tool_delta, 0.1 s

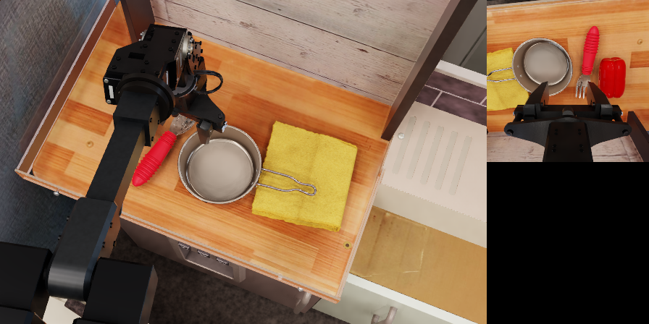R -65 666 270, 2 100 -5, -89 4 45, 47. Camera 765, 0 95 32, 100 0 0

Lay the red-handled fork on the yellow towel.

R526520515499501502499
